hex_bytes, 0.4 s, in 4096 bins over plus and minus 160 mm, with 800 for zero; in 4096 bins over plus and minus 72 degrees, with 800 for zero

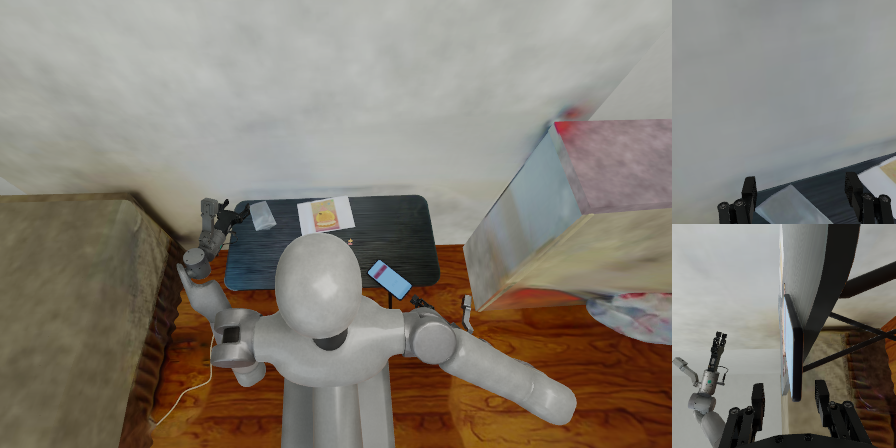R 260 1214 331, -71 2 70, 5 100 2, 41. L -356 1002 603, 24 26 94, 97 -3 -24, 70. Camera 1228, -2 88 47, 100 2 0

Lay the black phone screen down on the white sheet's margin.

7EF8428158117D68516D0800800800800800800000
